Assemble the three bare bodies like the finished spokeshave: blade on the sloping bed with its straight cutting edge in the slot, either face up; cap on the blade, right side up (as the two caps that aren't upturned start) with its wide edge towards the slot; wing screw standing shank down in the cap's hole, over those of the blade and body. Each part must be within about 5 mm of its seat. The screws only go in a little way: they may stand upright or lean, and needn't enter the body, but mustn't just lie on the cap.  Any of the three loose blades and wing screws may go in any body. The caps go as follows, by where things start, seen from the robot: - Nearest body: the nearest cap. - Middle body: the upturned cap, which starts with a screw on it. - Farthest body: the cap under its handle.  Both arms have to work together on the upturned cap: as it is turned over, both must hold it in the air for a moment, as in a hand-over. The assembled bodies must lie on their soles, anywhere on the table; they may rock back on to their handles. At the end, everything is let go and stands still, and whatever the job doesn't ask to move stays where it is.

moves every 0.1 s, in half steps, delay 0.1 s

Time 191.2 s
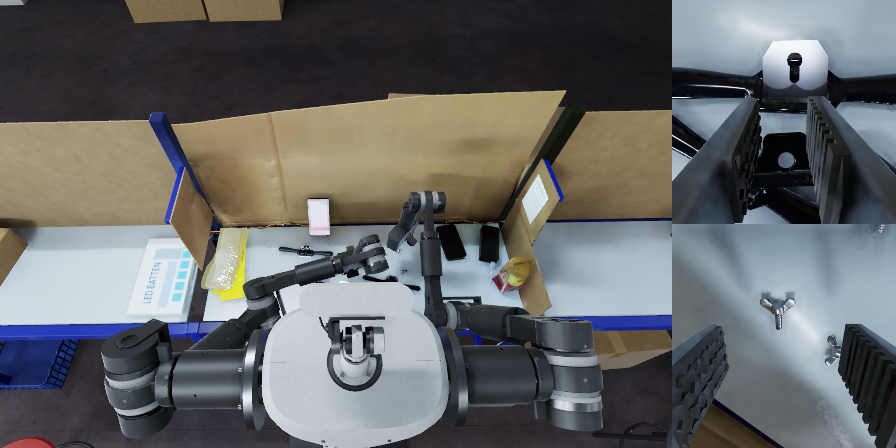C556 R554812432498600505435503424052e575770350 L510812410482596521594510533021e446754358

R515516505495504496500
R505508501 Le488486516
R502504499 Le488488516
L495496507
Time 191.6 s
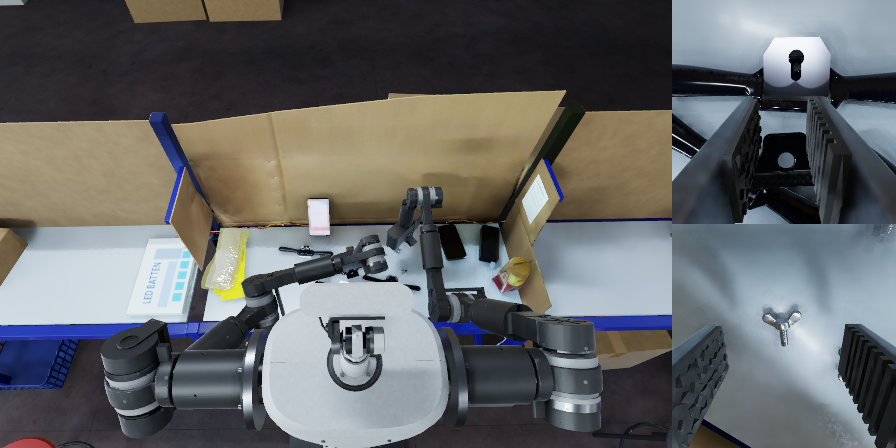C556 R556814433500600500431501427052e577768354 L509812410482596521594511533021e445753359

hold
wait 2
L490506510505502501500
L478514522511506503500
L474522531514506504500
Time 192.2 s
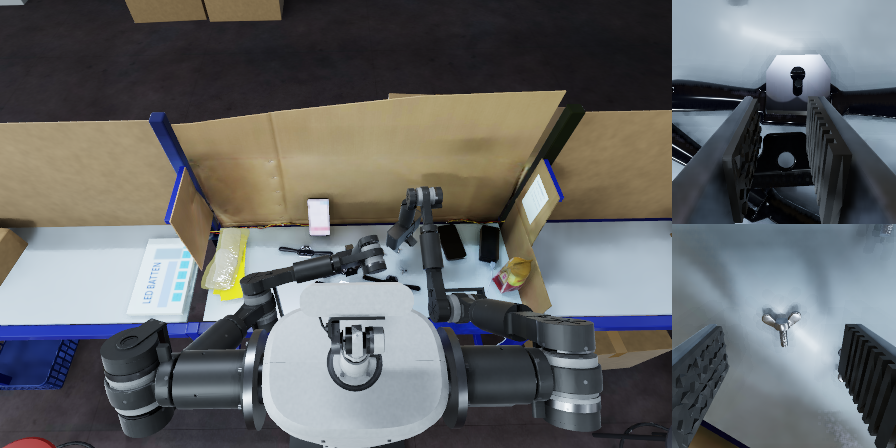C556 R556814433500600500431501427052e577768354 L508812412482595524594510532021e443752361

L476528535515506505500e473498513
L491522524509504504500e488488516
L501512518
L505504509
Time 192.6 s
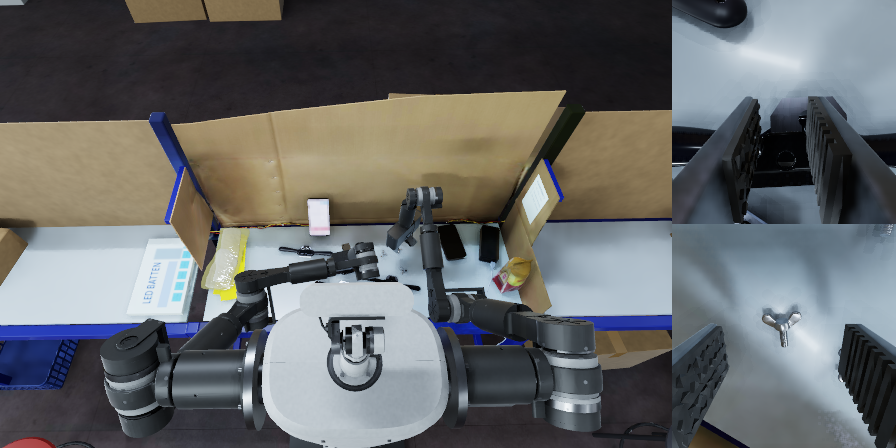C556 R556814433500600500431501427052e577768354 L505817417481593532595510530021e439753362

hold
hold
hold
L504502502
L507504505500498500500
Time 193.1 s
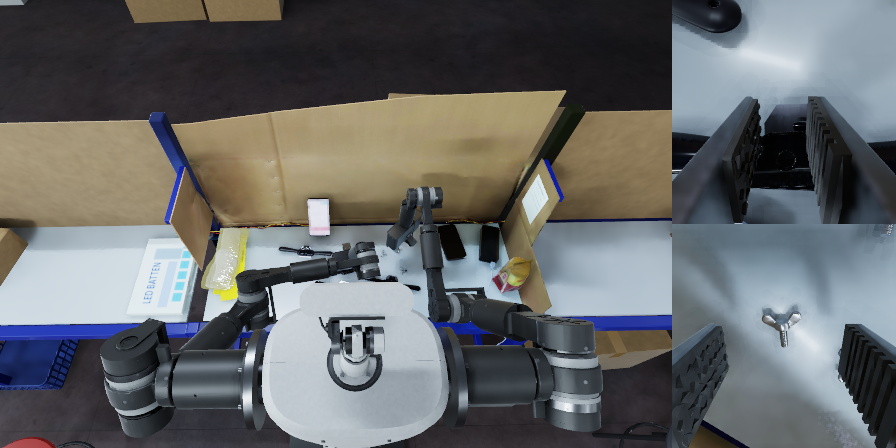C556 R556814433500600500431501427052e577768354 L506817418480592533595510530021e440752362

L508504507
L509504508e512480509
L508504507e510478513
L505500509
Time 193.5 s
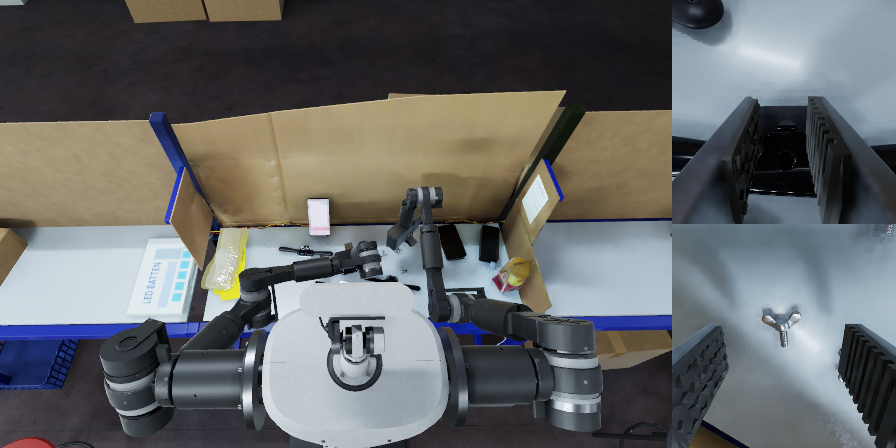C556 R556814433500600500431501427052e577768354 L508819420480593532595510530021e442750363

L503500505
hold
hold
hold
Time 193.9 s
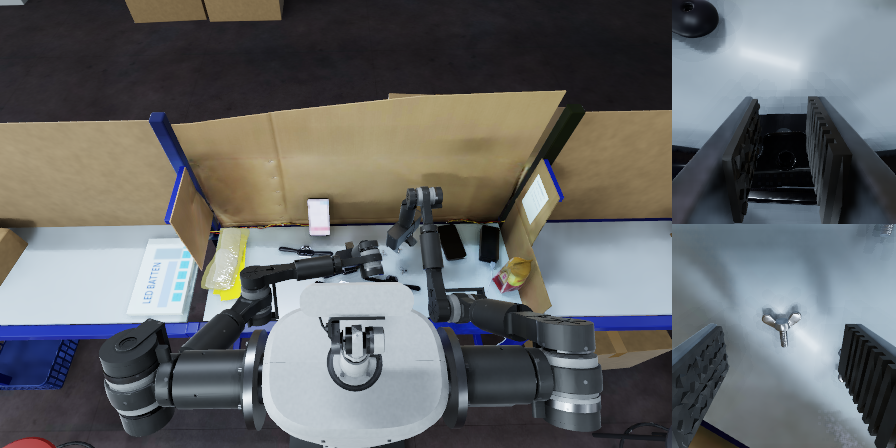C556 R556814433500600500431501427052e577768354 L508819420480592532595510530021e443749363

L500500500500500500525
L498500501501500502525
L497500499501500502513
L497500499
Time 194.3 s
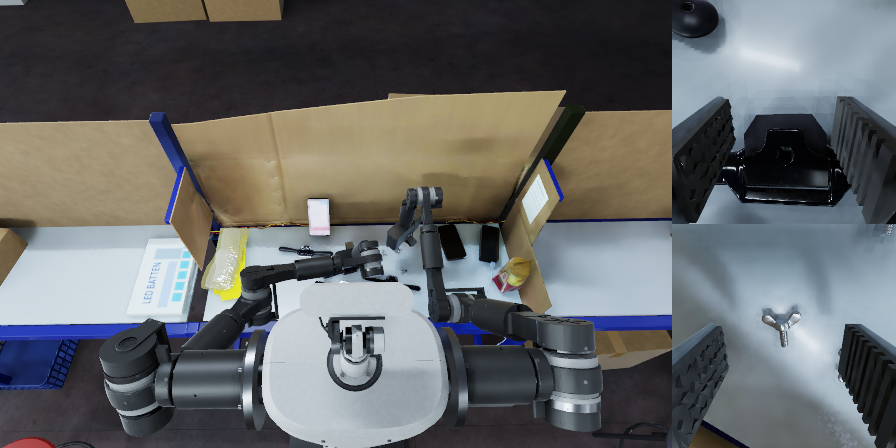C556 R556814433500600500431501427052e577768354 L508819420480592533595510530046e443748364

L496498500e493484516
L496496500e492478518
L496478500495500496500
L501466490487500489500
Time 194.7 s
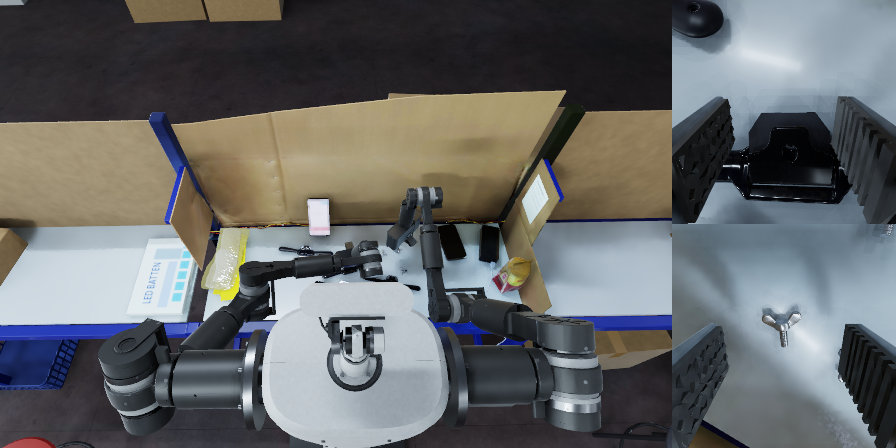C556 R556814433500600500431501427052e577768354 L508818420480593532595510530046e441746366

L503462482479498480500
L502464476472498472500
L498478489483498482500
L497492502e487492510
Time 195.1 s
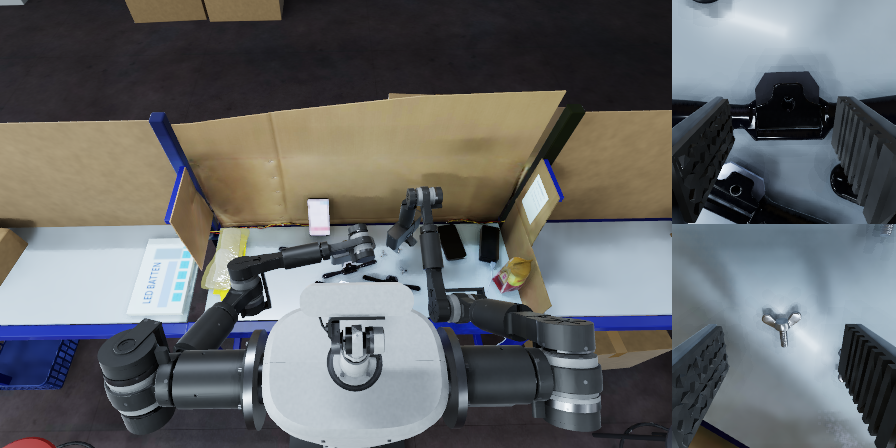C556 R556814433500600500431501427052e577768354 L508811416494598517595501530046e435745369

Le497492506
hold
hold
hold
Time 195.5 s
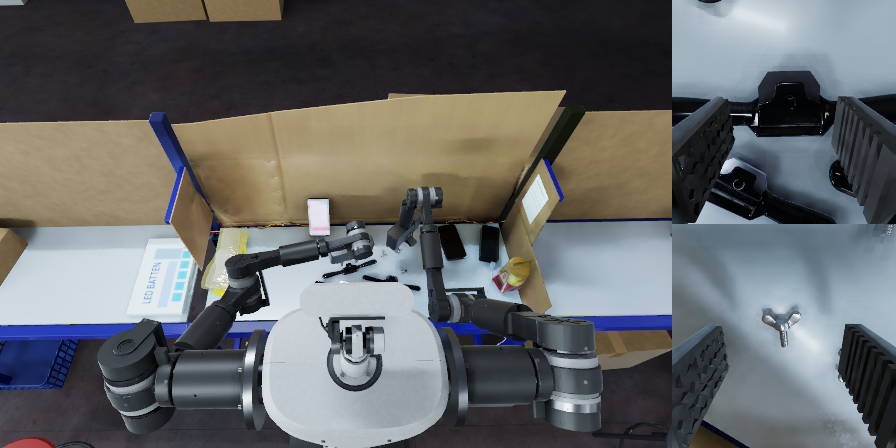C556 R556814433500600500431501427052e577768354 L508811415494599516595501530046e433744370

R502512499498496501495 L495484499500502500514
R504524495498492501495 L489468497500504500514
R508536491500488500492 L452462493498514501500
R512546488500486500492e536520491 L417462488494526501500
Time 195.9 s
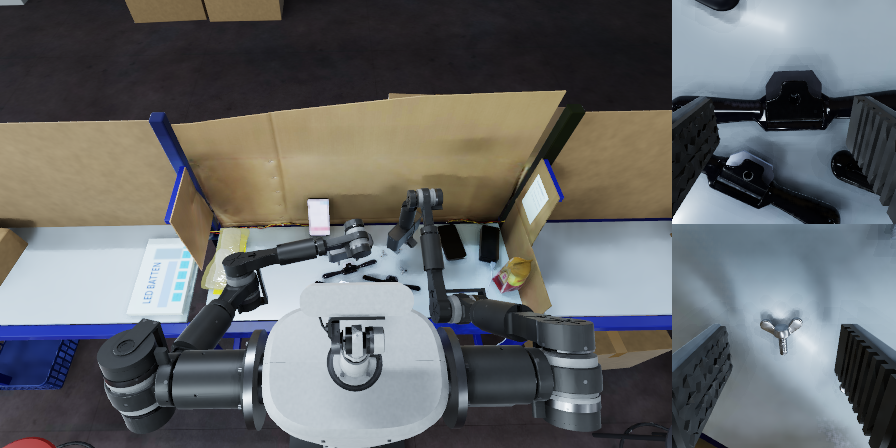C556 R556817433500600500434500425047e579769354 L506806414495599516596501527060e429744371

R511536491497492499492e536514498 L386470488491534501500
R514520496499498498492 L372476487493538500500
R504508500500500500494 L362480485493536500500
L361482484491536501500
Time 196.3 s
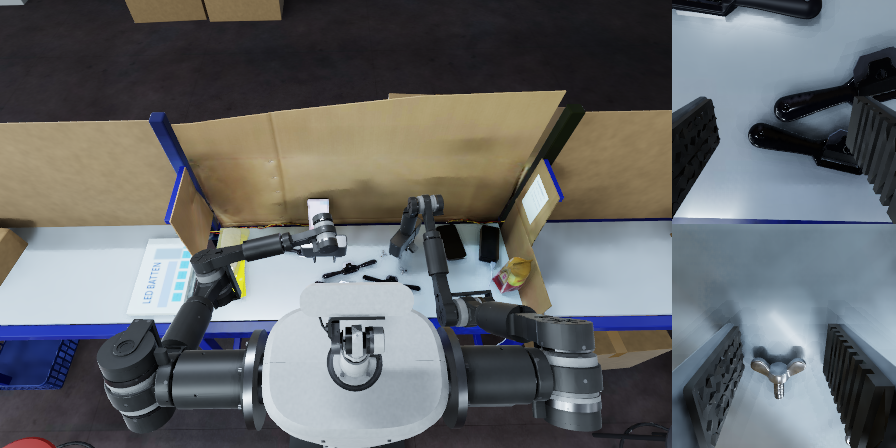C556 R558823431500600499438499421037e583772353 L484800411498599511600502500060e407744373

L363480483492538502500
Re516500504 L364480484492538502500
Re519500505 L364480484491536501500e387506461
R504500500 L365478483491536501500e395506455
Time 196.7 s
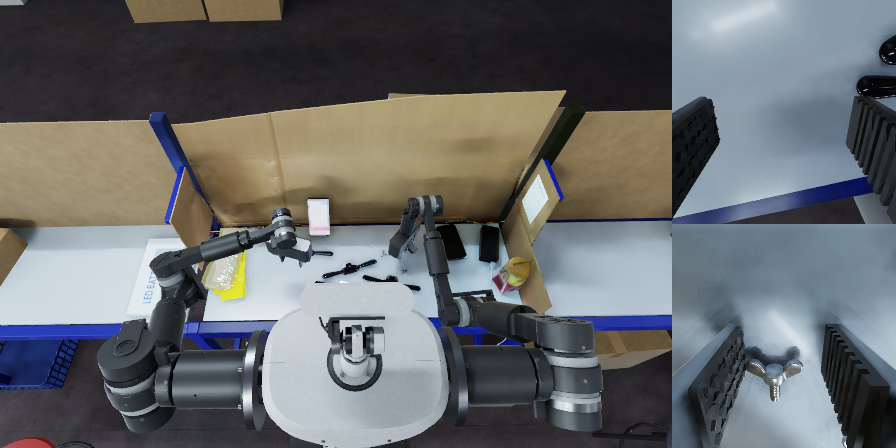C556 R558824431499600499438499421035e585772353 L457795407500600505595502470060e382743370

L398488483493528500500
L425492490496518500500
L461494497498508501500
L487498501
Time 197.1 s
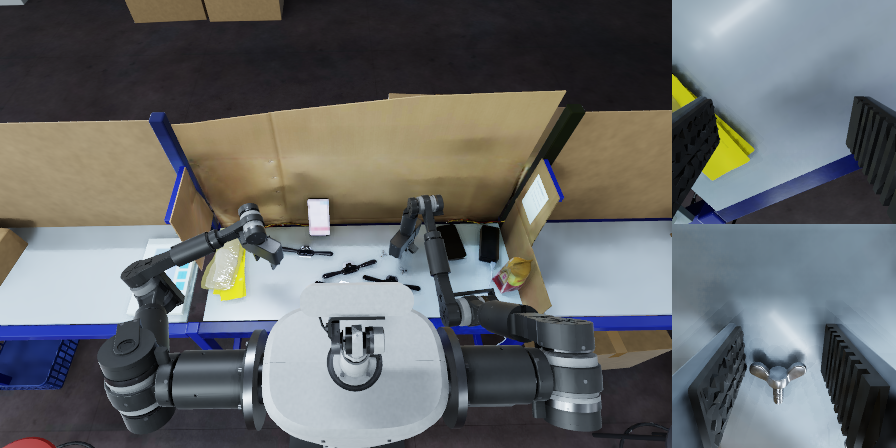C556 R558824431500600499438499421035e586772353 L438793404500600500588500452060e367743364

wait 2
R500502500
hold
R500502500
R500504500
hold
R502502499e514500504
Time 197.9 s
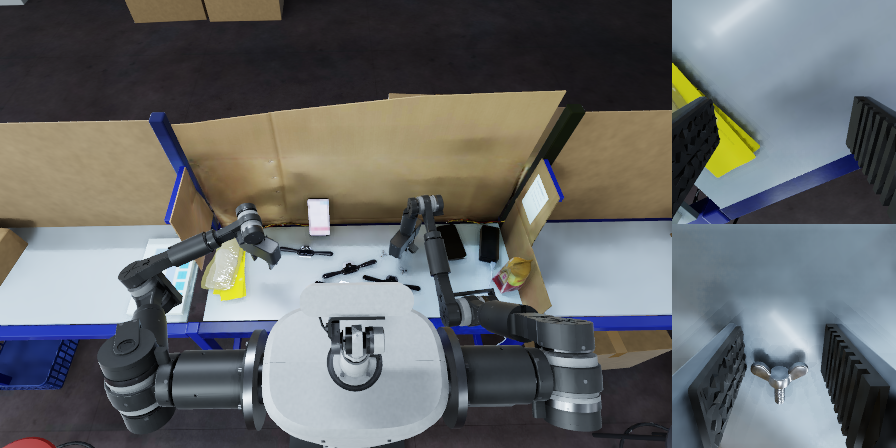C556 R558824431500600499438499421035e586772353 L437793404500600500588500452060e366743363

R503504501e516500504
R500500500
R500500500
hold
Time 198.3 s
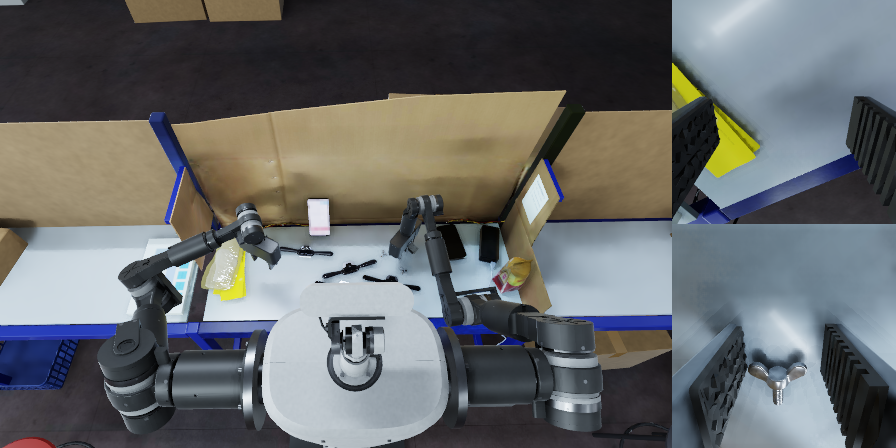C556 R558824431499600499438499421035e588772354 L437793404500600500588500452060e366743363

hold
R500500500500500500495
R500500500500500500495
R500500500500500500495
R500500500500500500495
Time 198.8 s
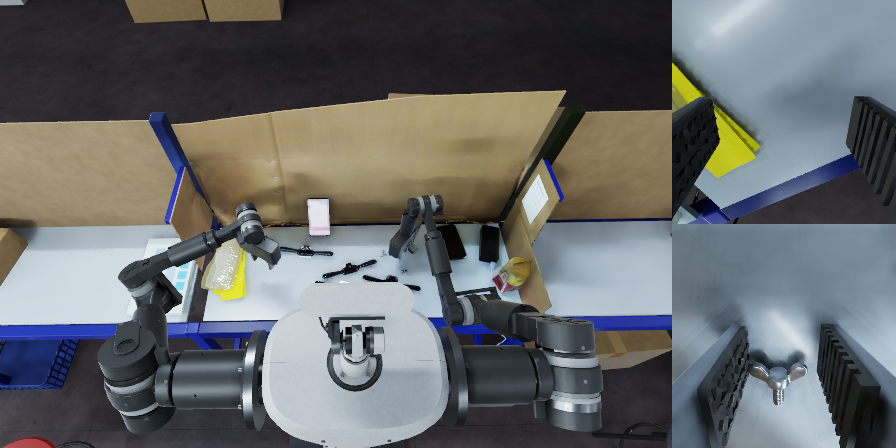C556 R558824431499600499438499421031e588772354 L437793404500600500588500452060e366743363

R500500500500500500495
R500500500500500500495
R500500500500500500495
R500500500500500500495
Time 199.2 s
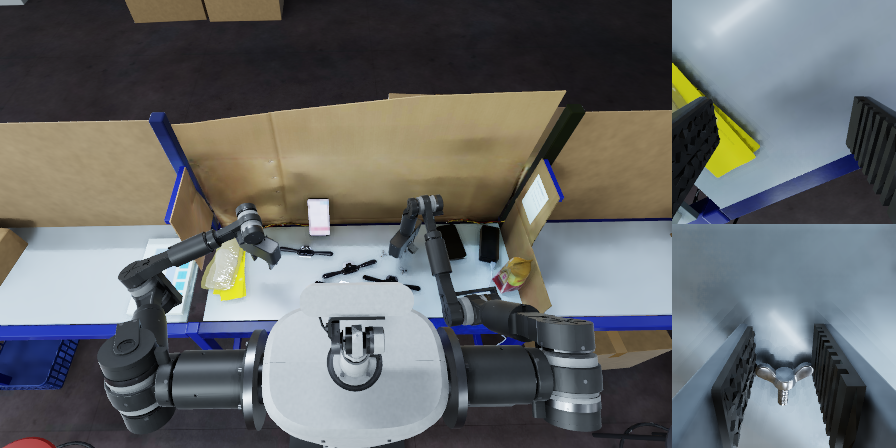C556 R558824431499600499438499421025e588772354 L437793404500600500588500452060e366743363

R500500500500500500495
R500500500500500500495
R500500500500500500509
hold
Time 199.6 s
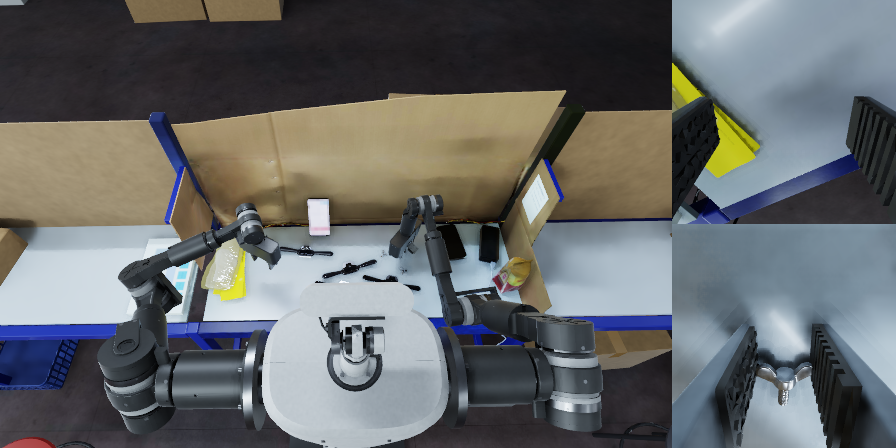C556 R558824431499600499438499421024e588772354 L437793404500600500588500452060e366743363

hold
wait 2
R500494500
R499490498
R493476495499490498500
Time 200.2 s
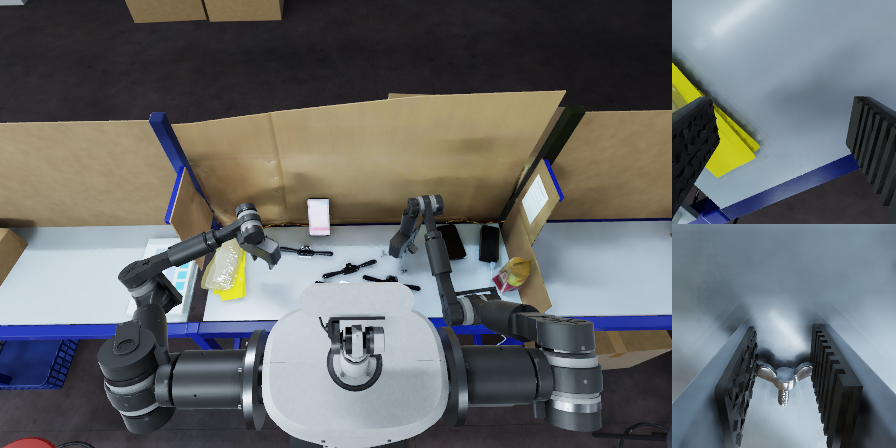C556 R558824431499600499438499421024e588772354 L437793404500600500588500452060e366743363

R488466491497482495500
R478464485495458484500
R469466479492436479500
R459474473490418471500
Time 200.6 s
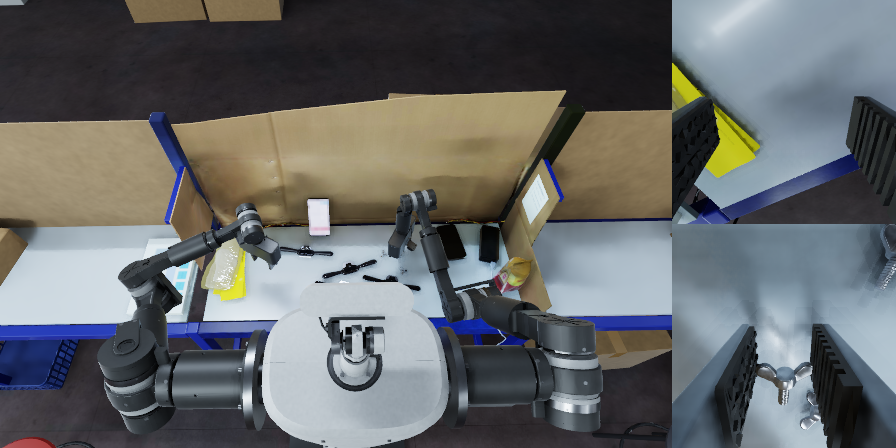C556 R555818428508600496458500409024e587769357 L437793404500600500588500452060e366743363

R454482469490408467500
R449484467492404466500
R449486467494404466500
R448486466504404467500
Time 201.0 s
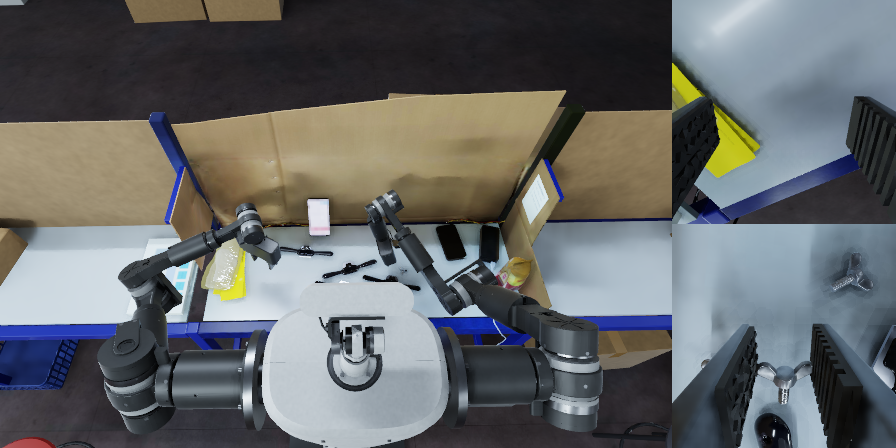C556 R546815421532595503525494403024e584763361 L437793404500600500588500452060e366743363

R448486466514406469500
R447488464523404473500
R447488464527404475500
R450490462531404477500
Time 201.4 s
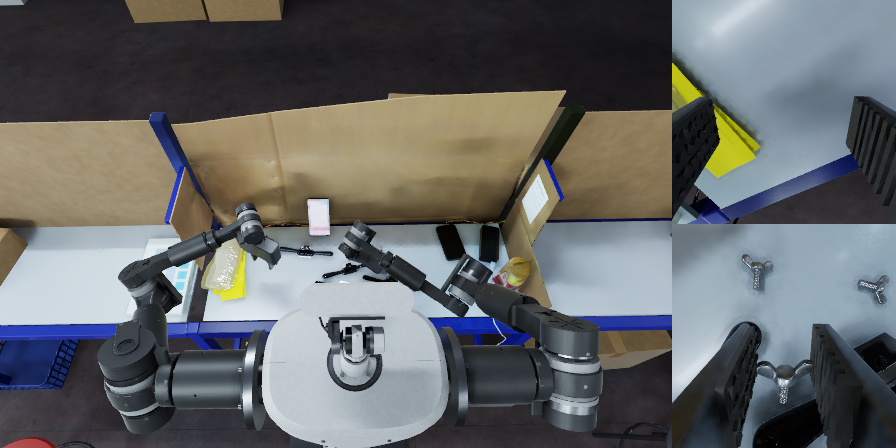C556 R534811414537584540581492442024e588765360 L437793404500600500588500452060e366743363

R450490462530404480500
R452492461533406490500
R450490462534406499500
R455490459534404506500
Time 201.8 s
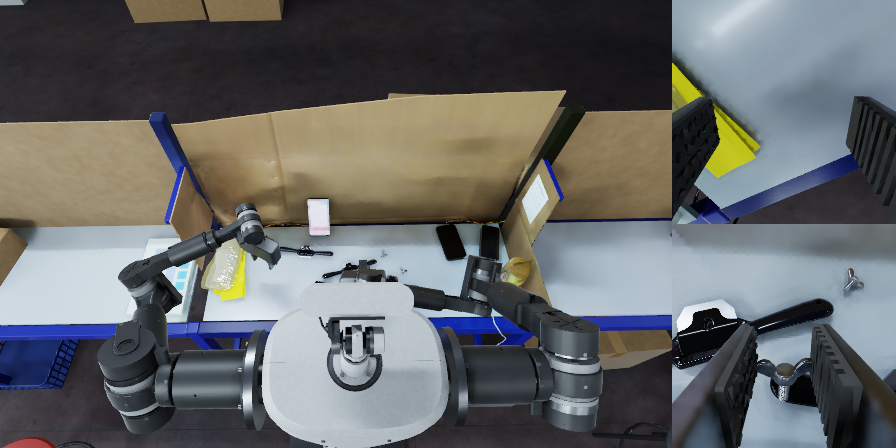C556 R521808406501567574599490507024e606765362 L437793404500600500588500452060e366743363

R456490461532406516500e653460517
R464494463531412517500e644448513
R471502466529416513500
R477510481522436510500
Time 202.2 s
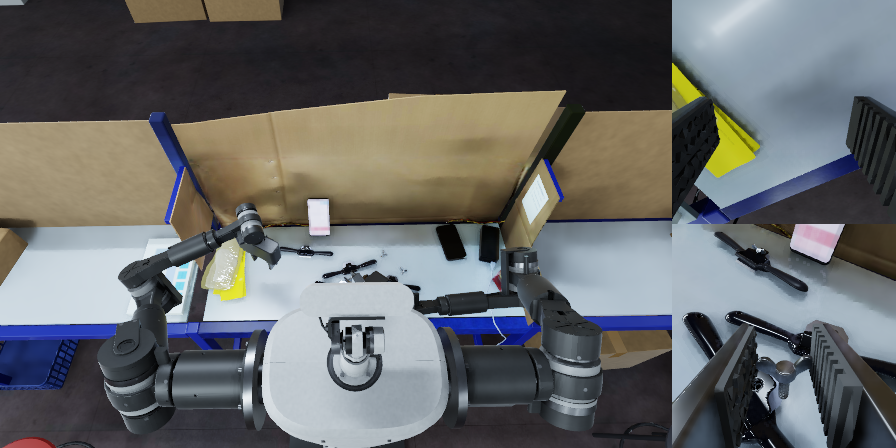C556 R507805397441544567572492569024e632758365 L437793404500600500588500452060e366743363

R484518496516456507500
R489518502508478502500
R497518506503494501500
R497508502
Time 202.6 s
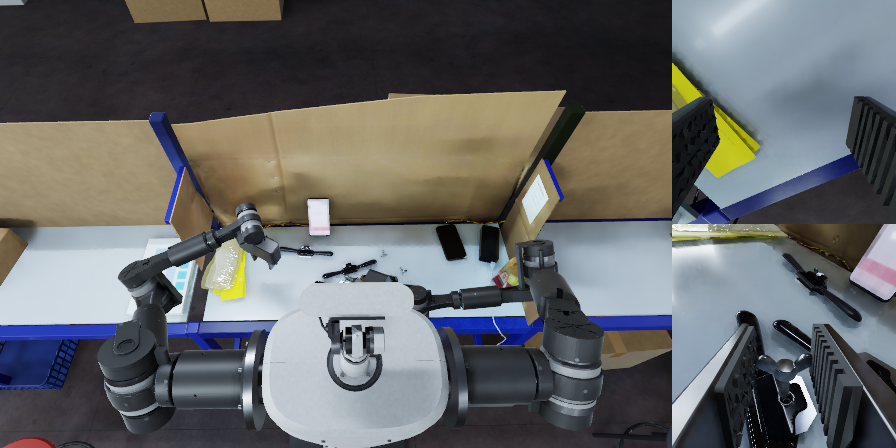C556 R504808395422535552551488585024e641752367 L437793404500600500588500452060e366743363

R500504500
hold
hold
R498506501
R498512504
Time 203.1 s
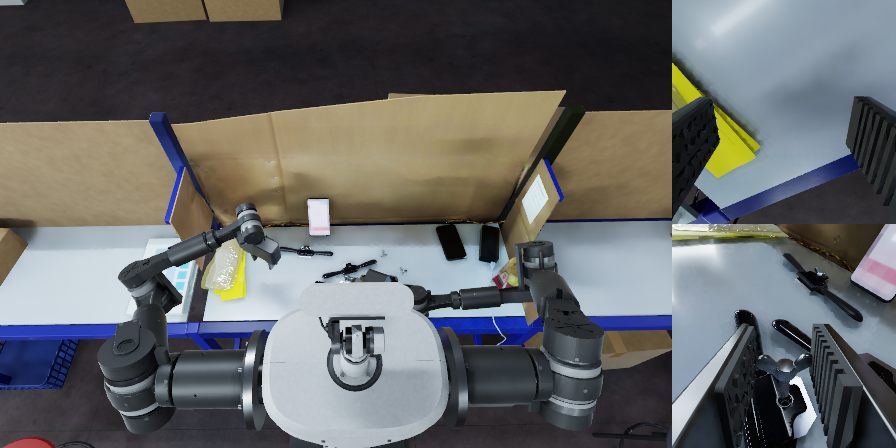C556 R503809396422535552551487585024e641753366 L437793404500600500588500452060e366743363

R499522505
R497528506
R496524505
R498518504499500498500
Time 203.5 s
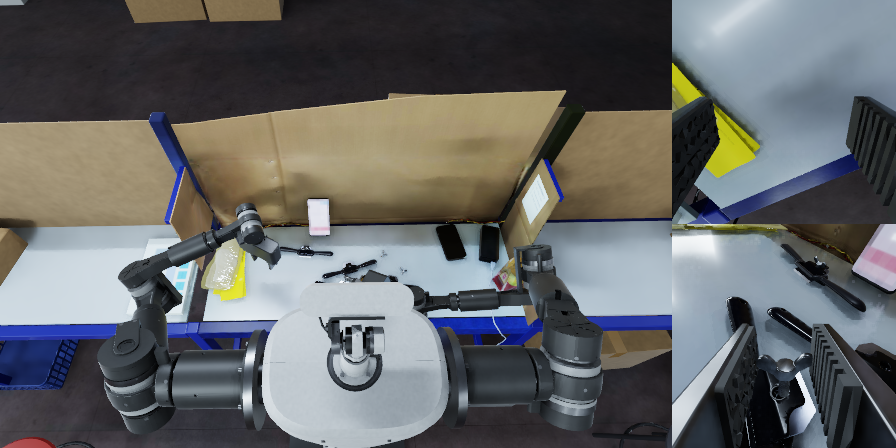C556 R503813397422535552551487585024e640755365 L437793404500600500588500452060e366743363

R499508503
hold
hold
hold
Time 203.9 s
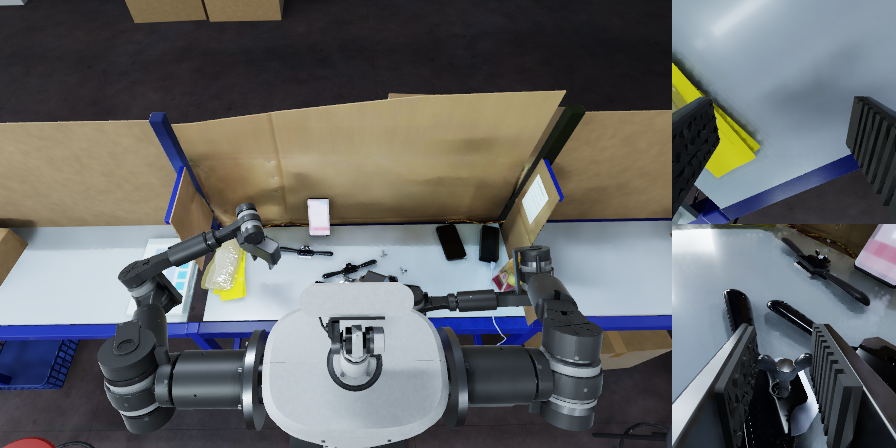C556 R503815397422535552551487585024e639756365 L437793404500600500588500452060e366743363

R497502499
R497504499
R497504499
R497504499
R497504499
hold
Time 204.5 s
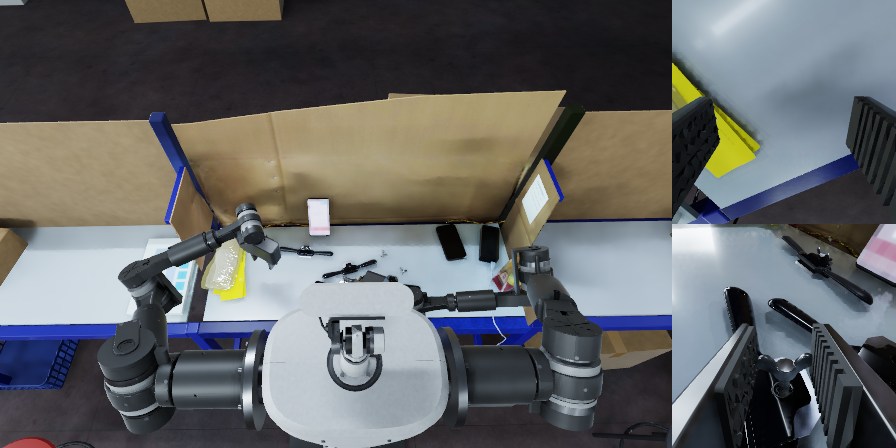C556 R503816397422535552551487585024e639756365 L437793404500600500588500452060e366743363

R498502501
R498504501
R498504501
hold
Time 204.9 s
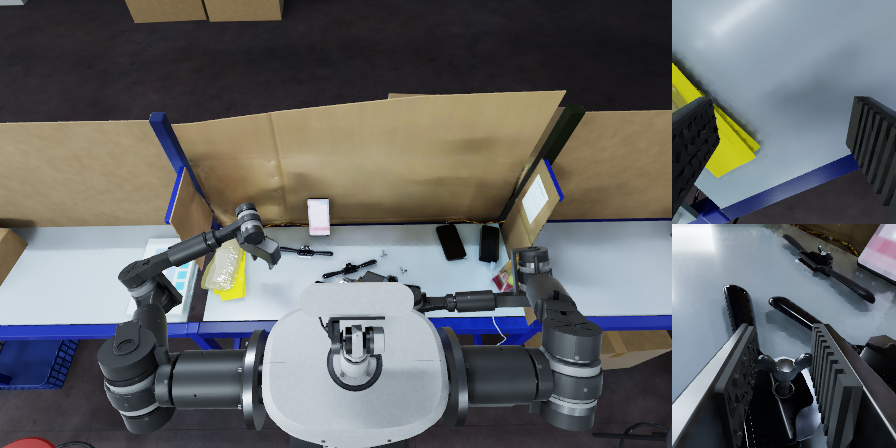C556 R502816398422535552551487585024e638756364 L437793404500600500588500452060e366743363

R498502501
R500504500
R500504500
R500504500
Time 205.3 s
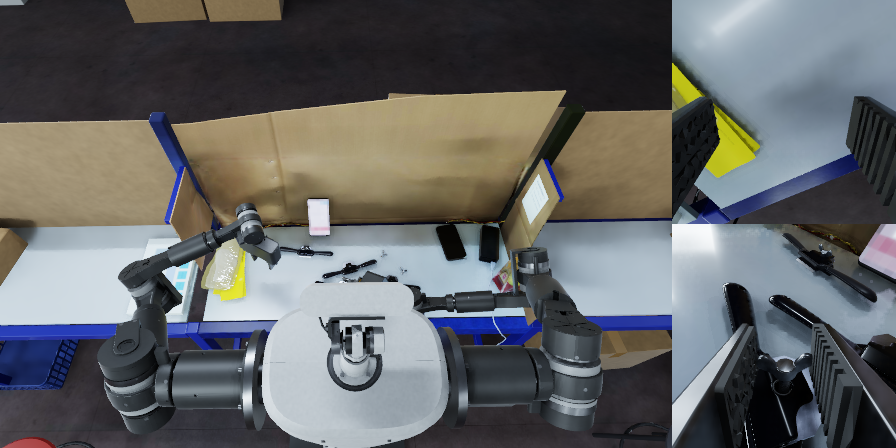C556 R502817398422535552551487585024e638757364 L437793404500600500588500452060e366743363

R500504500
R500504500
R500504500
R500500500
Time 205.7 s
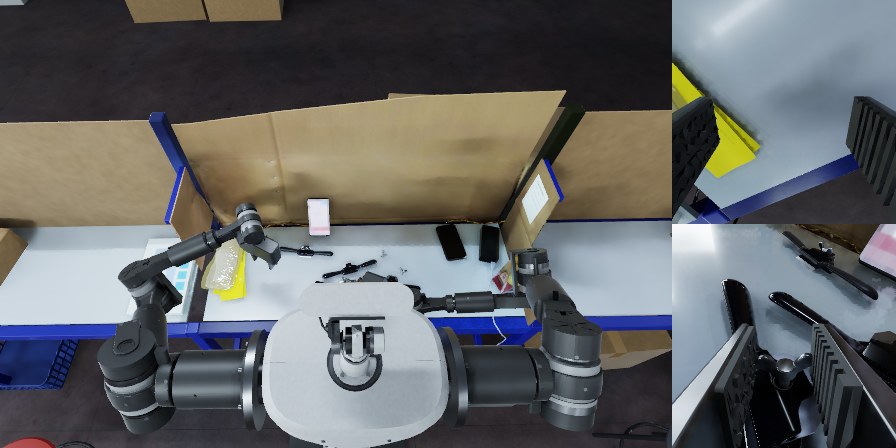C556 R502817398422535552551487585024e638757364 L437793404500600500588500452060e366743363

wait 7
R500498500
hold
hold
hold
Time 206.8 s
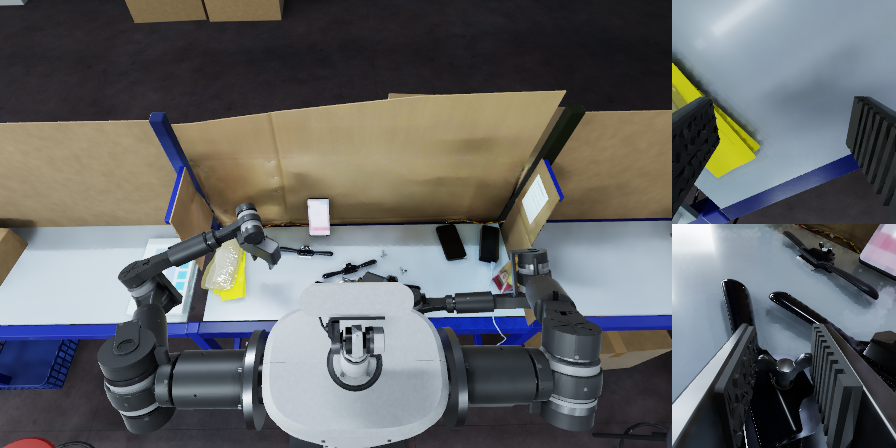C556 R502817398422535552551487585024e638757364 L437793404500600500588500452060e366743363

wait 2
R500500500500500500514
R500500500500500500510
R503502501
hold
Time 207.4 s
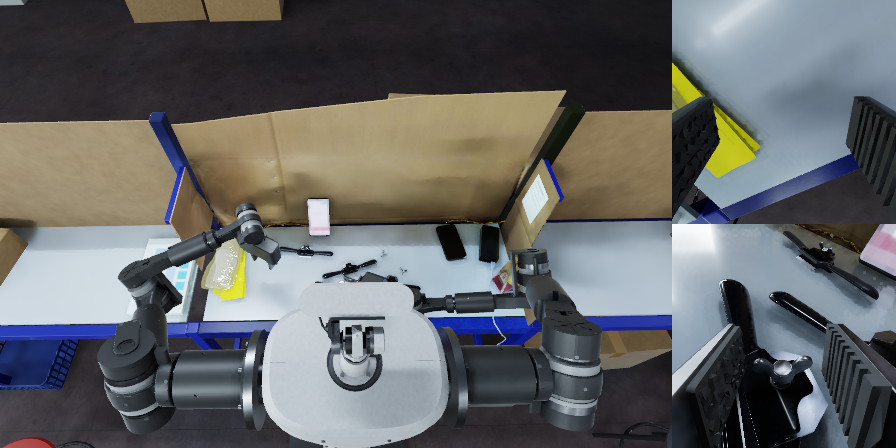C556 R502817398422535552551487585036e638757364 L437793404500600500588500452060e366743363

R508498498
R510494494
R519486489
R526476485
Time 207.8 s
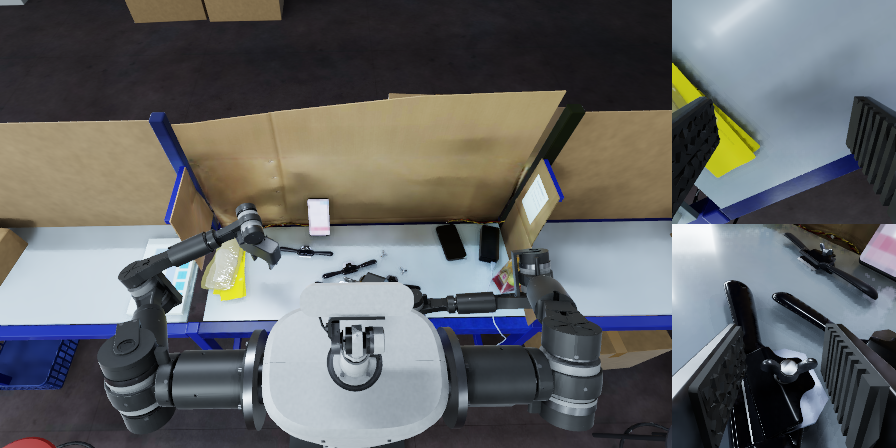C556 R503816396422535552551488585035e640757363 L437793404500600500588500452060e366743363

R528470484
R526468485
R515480494
R504494500
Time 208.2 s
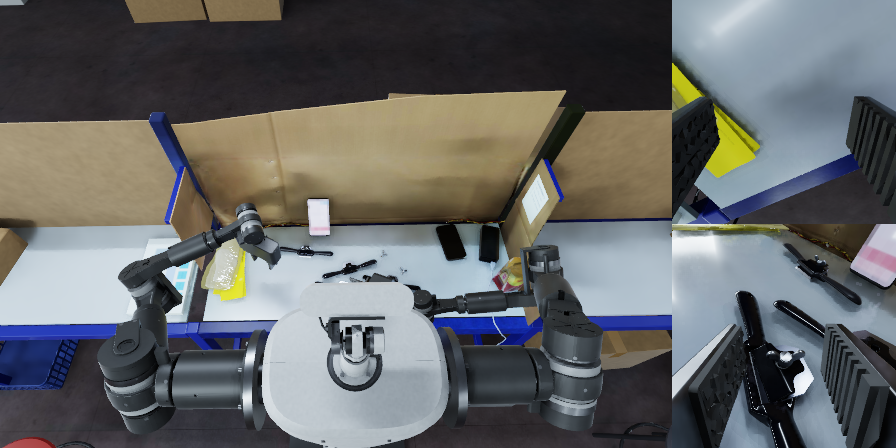C556 R508810393422535552551488585035e645754364 L437793404500600500588500452060e366743363

hold
hold
hold
R506500503498510497516
R513500506494520494516
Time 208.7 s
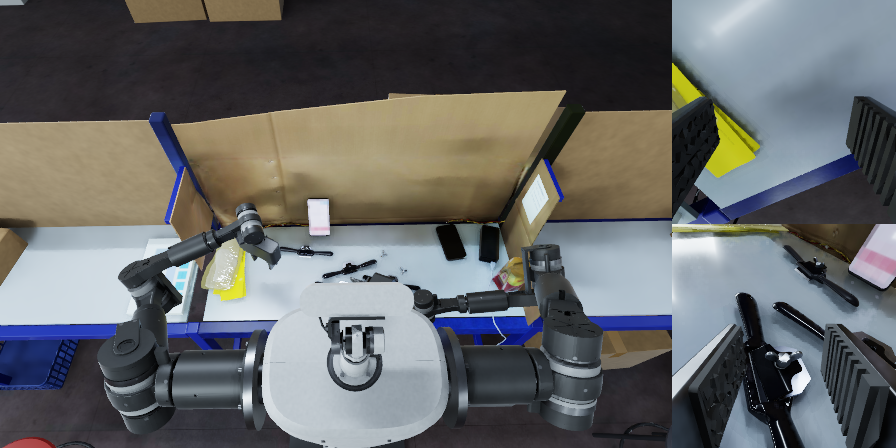C556 R509810394423536553552487584040e644754364 L437793404500600500588500452060e366743363

R520498507486542492505
R530498508481562490500
R532496502475576489500
R537496504470586488500
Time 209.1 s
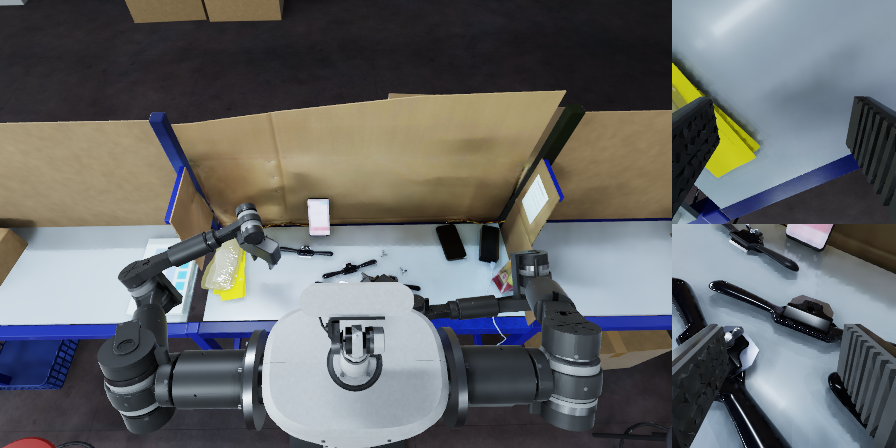C556 R517811398452548573580489560051e635760362 L437793404500600500588500452060e366743363

R532494502469588490500
R531496505470588492500
R532496507470588501500
R533494509472590507500
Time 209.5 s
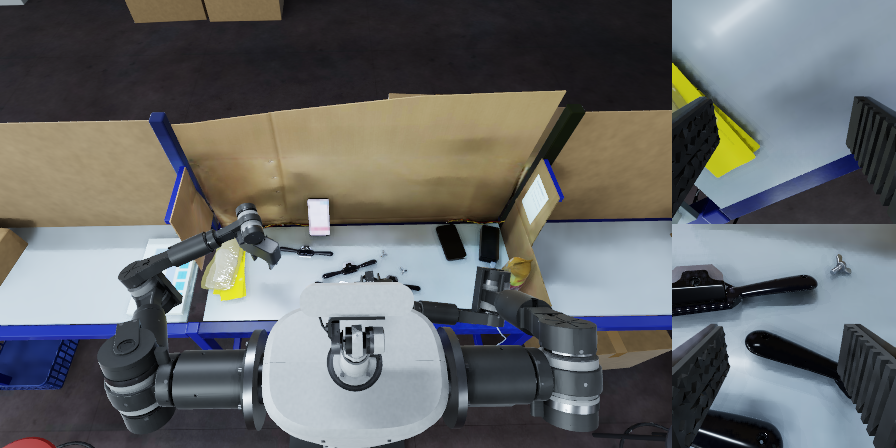C556 R528810400508566574599488500051e608772355 L437793404500600500588500452060e366743363

R537496508472590516500
R538498510474590522500
R544500512475592524500
R542498513476592526500e441494490
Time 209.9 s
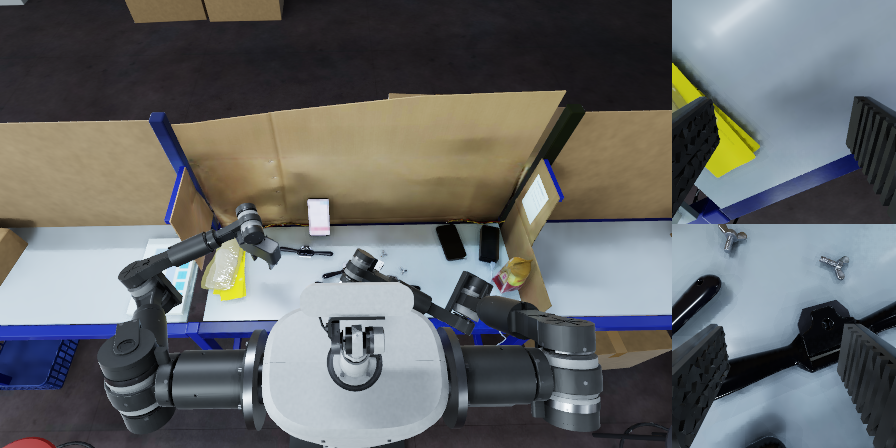C556 R538810402540582542579493439051e589773350 L437793404500600500588500452060e366743363

R542498513481590527500
R543500510487592529500
R544498512497592530500
R543498514505592529500
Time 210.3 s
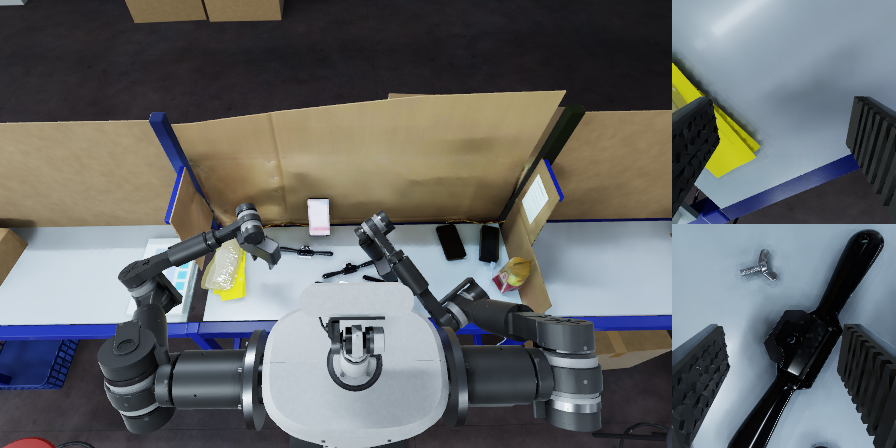C556 R547810405537593504523495403051e581772349 L437793404500600500588500452060e366743363

R545500513513590530500
R545502513514590529500e508526470
R544506512513588527500e507524468
R545508513515584526500
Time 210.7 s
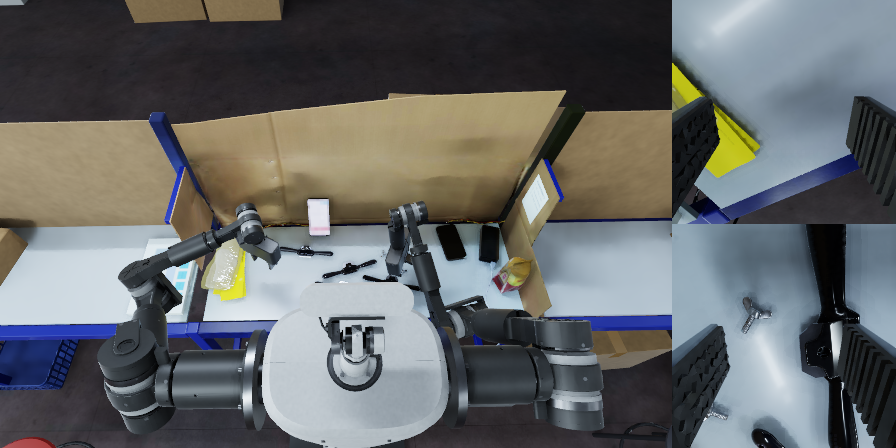C556 R555809408515599495457502410051e580776343 L437793404500600500588500452060e366743363

R532516507512564521500
R522522501506546515500
R509522499502524508500e520514486
R502520496500508504500e531512498
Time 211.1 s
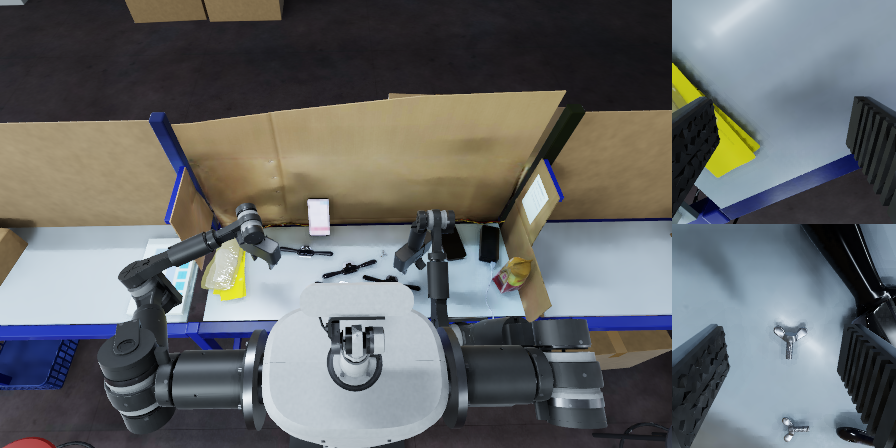C556 R561812410500600500423500436051e579780337 L437793404500600500588500452060e366743363

R509512499
R504504500
hold
hold
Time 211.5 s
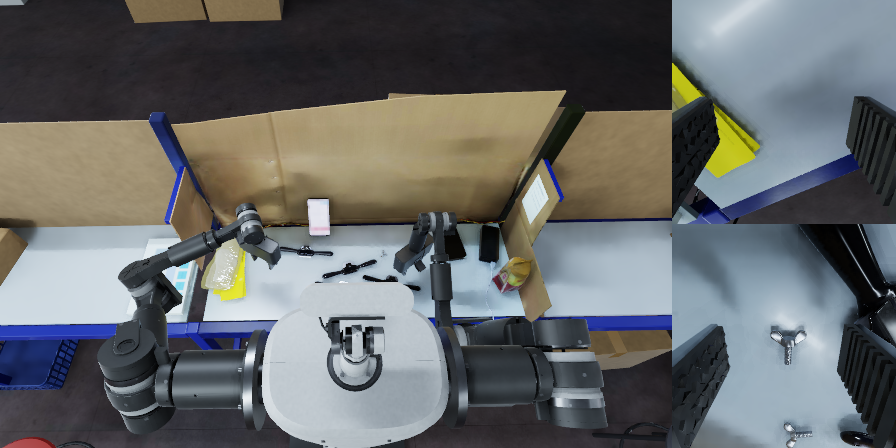C556 R561814410499600500422499437051e582781336 L437793404500600500588500452060e366743363

R498512501499502498495
R496524500499504498495
R495536499499502498495
R495546499499502498495
R496534498499502498495
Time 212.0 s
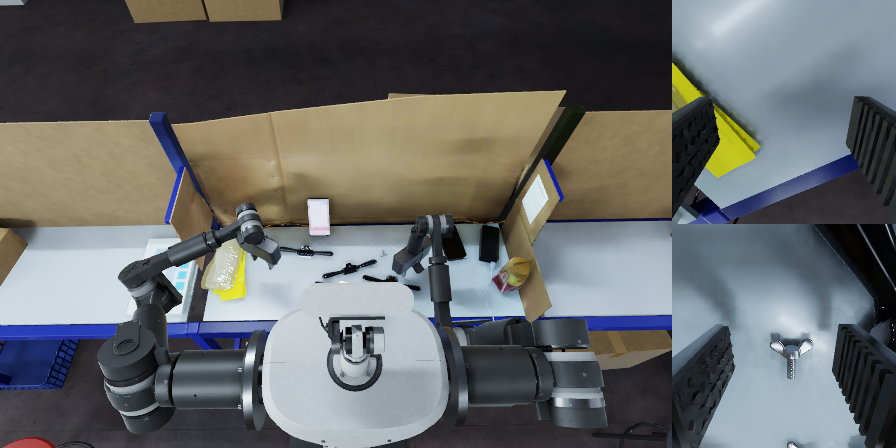C556 R561820410500600500421500439045e582782335 L437793404500600500588500452060e366743363

R498520497500500500495
R499508498500500500495
R499502498500500500495
R500500500500500500495
